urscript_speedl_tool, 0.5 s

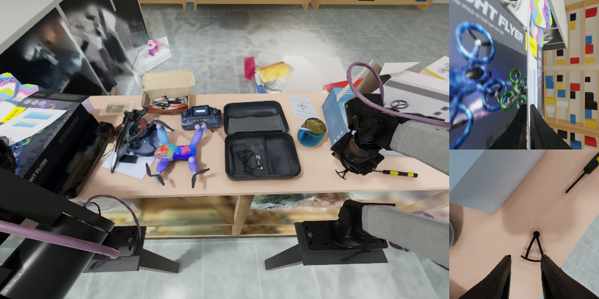R 369 487 292, 35 90 26, 60 0 -80, 28. L -526 374 274, -40 38 83, 2 -90 43, 2. Camera 558, 1 83 56, 100 -1 0

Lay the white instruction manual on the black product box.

speedl(in_tool([-0.002, -0.002, 0.001, 0.00, 0.00, 0.00]), a=5) # right
rq_move(178) # right
speedl(in_tool([-0.005, -0.025, 0.009, 0.17, 0.01, 0.09]), a=5) # left
rq_move(255) # left
